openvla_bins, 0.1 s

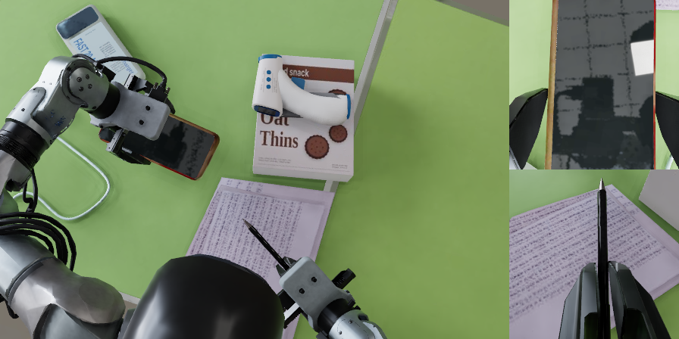R 43 134 874, -53 -46 71, 74 -66 12, 8. L -143 -50 924, 51 37 78, -41 90 -16, 78. Camera 966, 0 -16 -99

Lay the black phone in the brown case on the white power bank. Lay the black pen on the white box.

131 115 126 136 118 120 0 121 119 129 128 124 103 200
